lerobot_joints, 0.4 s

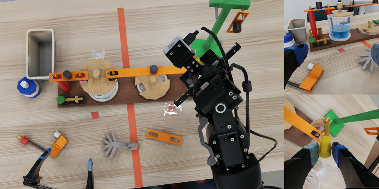R joints 12 9 -7 111 -5 30 -85, 333 -173 204, 59 -13 -80, 47 -75 47, 16. L joints 26 -13 0 58 10 -15 -67, 184 154 94, 92 -39 6, -38 -92 -6, 93. Camera 132 -15 817, 24 -4 -97, -15 -99 0
{"right_j1.pos": 11.8, "right_j2.pos": 8.8, "right_j3.pos": -7.0, "right_j4.pos": 111.5, "right_j5.pos": -5.5, "right_j6.pos": 29.9, "right_j7.pos": -84.6, "right_grip.pos": 17, "left_j1.pos": 26.5, "left_j2.pos": -13.0, "left_j3.pos": -0.5, "left_j4.pos": 57.8, "left_j5.pos": 10.0, "left_j6.pos": -15.0, "left_j7.pos": -67.4, "left_grip.pos": 100}

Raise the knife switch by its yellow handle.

{"right_j1.pos": 46.9, "right_j2.pos": 40.9, "right_j3.pos": -48.0, "right_j4.pos": 98.2, "right_j5.pos": 37.9, "right_j6.pos": -1.3, "right_j7.pos": -89.3, "right_grip.pos": 0, "left_j1.pos": 26.5, "left_j2.pos": -13.0, "left_j3.pos": -0.5, "left_j4.pos": 57.8, "left_j5.pos": 10.0, "left_j6.pos": -15.0, "left_j7.pos": -67.4, "left_grip.pos": 100}
